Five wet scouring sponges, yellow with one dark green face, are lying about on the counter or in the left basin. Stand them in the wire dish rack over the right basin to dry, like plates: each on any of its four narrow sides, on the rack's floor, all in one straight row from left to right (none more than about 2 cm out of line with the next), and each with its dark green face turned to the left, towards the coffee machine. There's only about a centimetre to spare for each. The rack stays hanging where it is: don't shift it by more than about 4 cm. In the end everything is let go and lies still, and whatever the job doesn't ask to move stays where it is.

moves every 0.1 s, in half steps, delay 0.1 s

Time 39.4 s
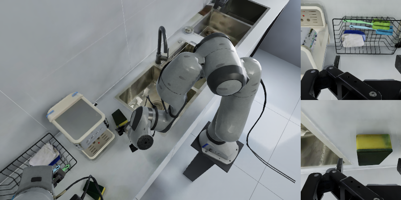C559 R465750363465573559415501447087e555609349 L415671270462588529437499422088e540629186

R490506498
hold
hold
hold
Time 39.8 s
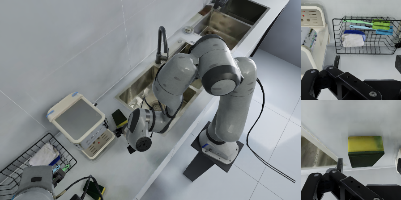C559 R463751362463572558416500446087e552611350 L415671270462588529437499422088e540629186

hold
hold
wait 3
R495510509500498500500
R488520517
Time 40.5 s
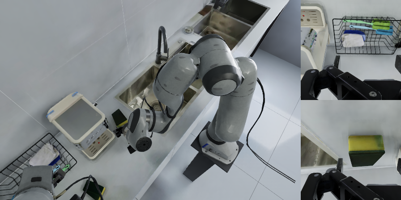C559 R463751362463572558416500446087e551611350 L415671270462588529437499422088e540629186

R478538530500496500500
R472548535
R473548537
R474544534
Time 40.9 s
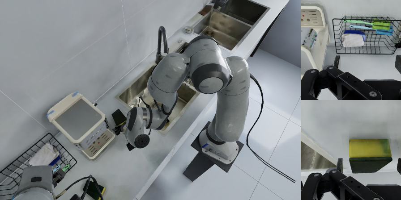C559 R459758368462572558417501445087e546615354 L415671270462588529437499422088e540629186

R479530522
R486524514
R492510506500498500460
R495504504500498500460
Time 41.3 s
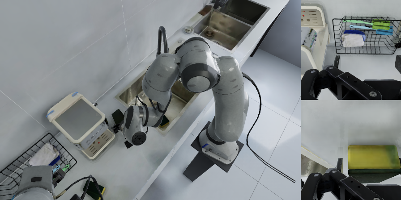C559 R456764373462572558417501444085e540620358 L415671270462588529437499422088e540629186

R498504501500500500460
R498504501500500500460
R498504501500500500460
R498504501500500500460
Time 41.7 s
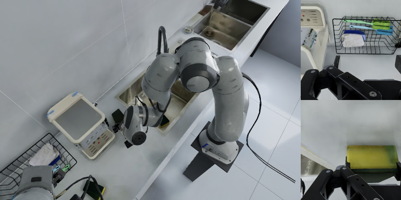C559 R456764373462572558417501444065e540620358 L415671270462588529437499422088e540629186

R498502501500500500460
hold
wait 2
R504484499
R510466500
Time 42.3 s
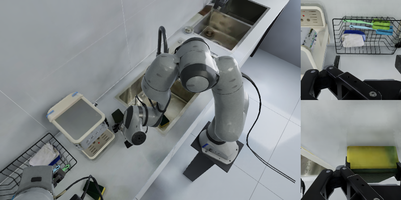C559 R456764373462572558417501444065e541620358 L415671270462588529437499422088e540629186

R542448523504494489490
R572444548508488478490
R597454573509486472490
R602462579512484470490
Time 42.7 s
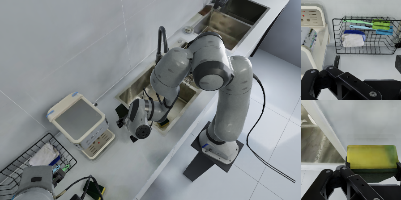C559 R465754380465573559421512439065e551612355 L415671270462588529437499422088e540629186

R608472583510484468490
R602474582510484468490
R603478586510482468490
R603480584510482468490
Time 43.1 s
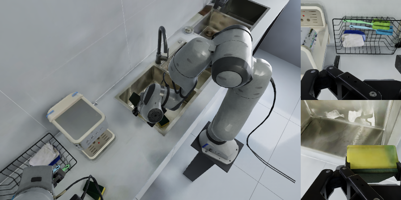C559 R487749398475574562435535432065e566606353 L415671270462588529437499422088e540629186

R603484584508482468490
R600482586506482467490
R602484588506482467490
R600484586506482467490
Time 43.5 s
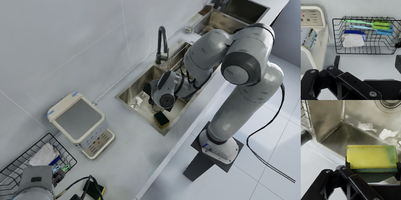C559 R509745417485575565456554428065e576603353 L415671270462588529437499422088e540629186

R599484585504482466490
R599484587502482465490
R598484590503480462490
R596486590503478462490
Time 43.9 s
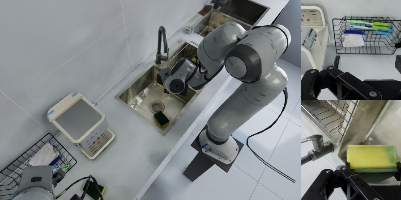C559 R531742437497575566483565426065e582602354 L415671270462588529437499422088e540629186

R593488590499478460490
R593488592497478458490
R589488595493480457490
R587488595492478455490
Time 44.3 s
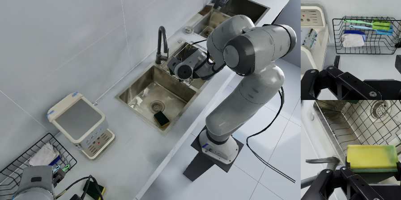C559 R551739457509574567517565426065e584603360 L415671270462588529437499422088e540629186

R585492599490476452490
R584494601488476450490
R579510598484476449490
R574522595483476447490
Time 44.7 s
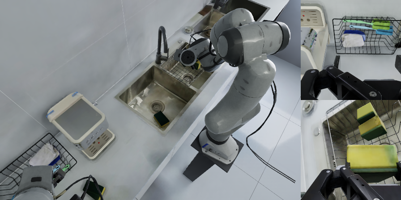C559 R570738478525572565552546429065e583606370 L415671270462588529437499422088e540629186

R552544568486480457490
R535554546489484468490
R515546519494490479490
R505530509497496490490
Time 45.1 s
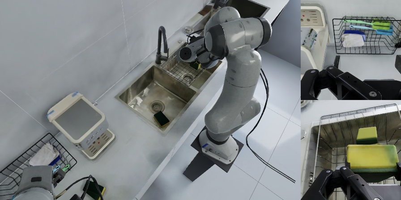C559 R581747491537569562572521434065e578613384 L415671270462588529437499422088e540629186

R497510503
hold
hold
hold
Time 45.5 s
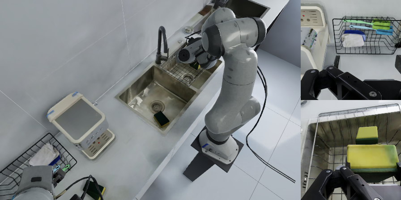C559 R581750492538568562574518435065e576616387 L415671270462588529437499422088e540629186

hold
R500518497
R500536497501500502490
R502564499
R498574504
R498564504
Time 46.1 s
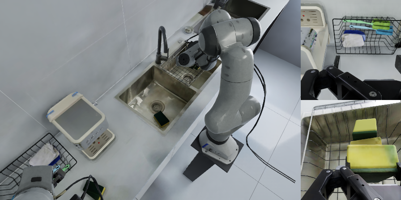C559 R582759491538568562574518435065e574620392 L415671270462588529437499422088e540629186

R497546505
R501526504
R501520502
R500510503500500500522
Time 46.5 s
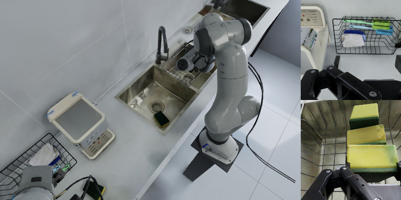C559 R582768491538568562574518435065e571625398 L415671270462588529437499422088e540629186

R497502503501500502522
R498500501501500502522
R500500500500500500515
R500500500500500500506
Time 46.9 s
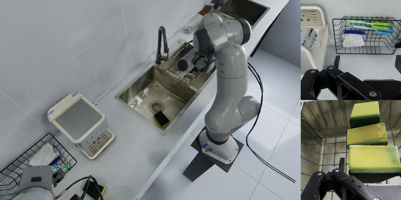C559 R581769491538568563574519435084e571626398 L415671270462588529437499422088e540629186

hold
hold
R502482496
R502466493
R501436479500502500500
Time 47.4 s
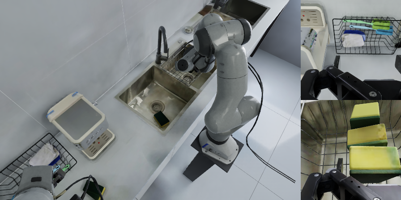C559 R581767491538568563574519435087e572625397 L415671270462588529437499422088e540629186

R498422466500506500500
R467428434506520501500
R444446409511534501500
R422478393516542497500
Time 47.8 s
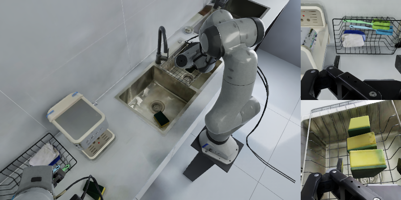C559 R577753482543567561566523429087e574615385 L415671270462588529437499422088e540629186

R420494398520544499500
R419512406517544505500
R417518407515544509500
R414526415507546515500
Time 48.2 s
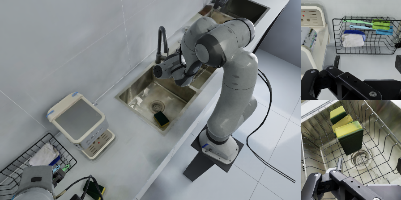C559 R560752460559561552539535415087e564613377 L415671270462588529437499422088e540629186

R409534416502546519500
R410542424493550523500
R410546426487552526500
R405552430480554529500
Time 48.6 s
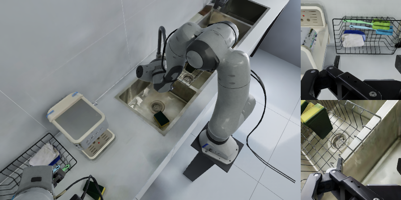C559 R540760442564572529500537407087e556618378 L415671270462588529437499422088e540629186

R406556432474556529500
R409562432470560524500
R412566432468562521500
R427572428466562509500
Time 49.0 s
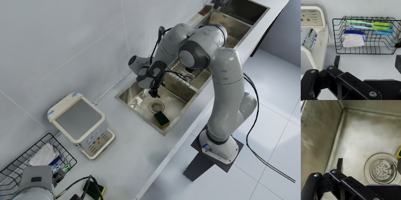C559 R520772427551585488454516413087e551627386 L415671270462588529437499422088e540629186

R441574427466562502500
R467568440473550496500
R485558453481538492500
R502534468490522490500
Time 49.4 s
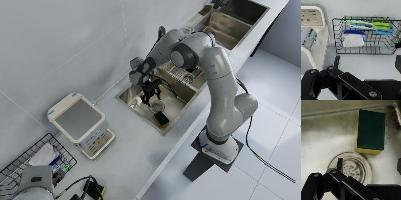C559 R511788413538579451422499438087e546642398 L415671270462588529437499422088e540629186

R502522480494512492500
R502508493499506496500
hold
hold
